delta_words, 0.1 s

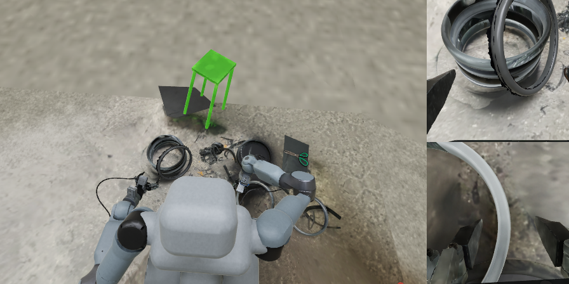R 191 1432 273, -14 92 -38, -94 -1 33, 57. L -344 1245 343, 24 59 77, 95 4 -32, 101. Camera 1483, 2 91 41, 100 -2 0

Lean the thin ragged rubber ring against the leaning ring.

R right 2 down 25 near 3 tipaway 0 close 3
